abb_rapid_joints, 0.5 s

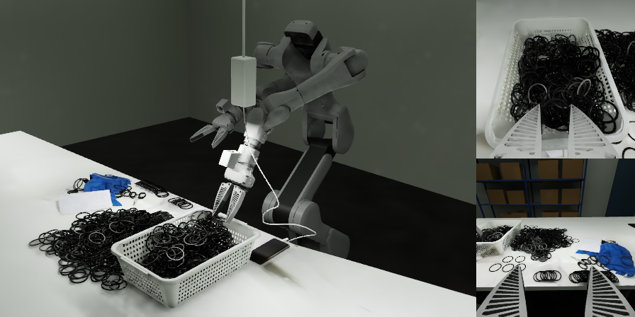R joints -128 3 8 -164 6 -18 5, 335 -260 217, 92 0 -38, -1 -100 -2, 119. L joints -57 40 131 -93 -138 17 37, 679 178 146, 53 -4 -85, -7 -100 0, 51. Camera 1743 1194 879, -70 -62 -34, -66 75 0
T_ROB_R: MoveAbsJ [-128.2,3.1,7.9,-163.6,6.3,-17.8,5.1], vmax, fine, tool0;
T_ROB_R: g_MoveTo 118.9;
T_ROB_L: MoveAbsJ [-57.1,40.5,130.6,-93.5,-138.4,17.3,36.9], vmax, fine, tool0;
T_ROB_L: g_MoveTo 51.2;

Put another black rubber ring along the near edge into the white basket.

T_ROB_L: MoveAbsJ [-54.8,40.6,129.9,-92.0,-137.2,17.3,36.5], vmax, fine, tool0;
T_ROB_L: g_MoveTo 40.0;
